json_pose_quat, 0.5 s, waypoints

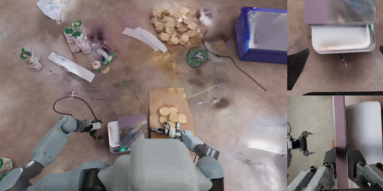R 336 -7 110, 19 98 1, 0 1 -100, 19. L 299 307 243, 7 -50 -86, -99 -14 0, 101. Camera 23 45 1485, 40 -1 -92, -1 -100 1
{"right": {"position": [0.336, -0.007, 0.110], "rotation": [0.706, -0.702, 0.067, -0.068], "gripper": 0.019}, "left": {"position": [0.299, 0.307, 0.243], "rotation": [0.170, 0.729, -0.633, 0.198], "gripper": 0.101}}

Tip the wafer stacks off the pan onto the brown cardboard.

{"right": {"position": [0.335, -0.002, 0.108], "gripper": 0.000}}
